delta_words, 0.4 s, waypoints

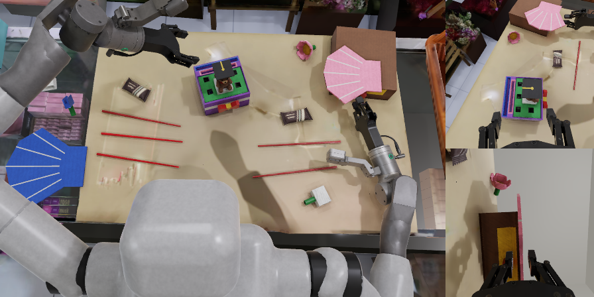R 364 973 443, -26 0 97, 0 -100 0, 22. L -83 759 485, 67 69 28, 39 0 -92, 65. Camera 1040, -1 95 31, 100 1 0

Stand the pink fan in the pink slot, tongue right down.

R left 7 up 1 away 28 tipaway 0 open 1 L right 0 open 1
